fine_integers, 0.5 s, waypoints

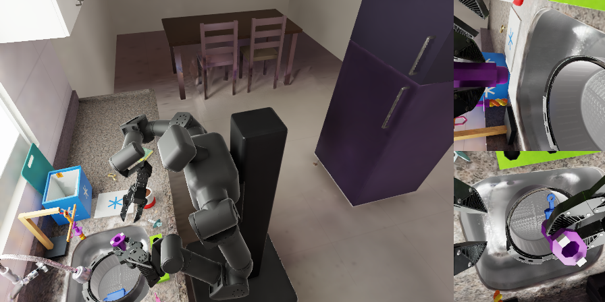R 341 -65 123, 44 28 -85, 90 -19 40, 40. L 371 54 124, 50 -73 -46, 82 57 0, 33. Camera 96 690 1164, -19 -70 -69, -96 26 0
34142,-6531,12303,22135,19467,8239,3966,37094,5354,12424,9795,18582,-5931,3286

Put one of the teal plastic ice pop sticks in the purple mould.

28779,-6264,12035,17466,24331,4108,4002,37090,5346,12428,9802,18569,-5953,0
